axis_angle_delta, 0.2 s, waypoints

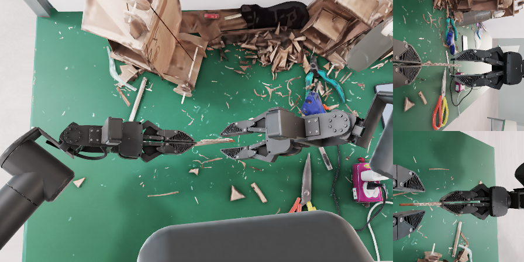R 275 -36 177, 1 75 -67, 100 0 0, 30. L 276 49 137, 0 -95 -31, -100 0 0, 6. Camera 155 32 870, 20 0 -98, -1 -100 0

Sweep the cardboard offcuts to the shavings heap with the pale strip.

right position: 0.0 -0.9 0.7; rotation: -0.68 0.54 0.49 0.1; gripper: 3.5
left position: -0.1 1.3 -0.8; rotation: 0.70 -0.08 -0.70 2.1; gripper: 0.3
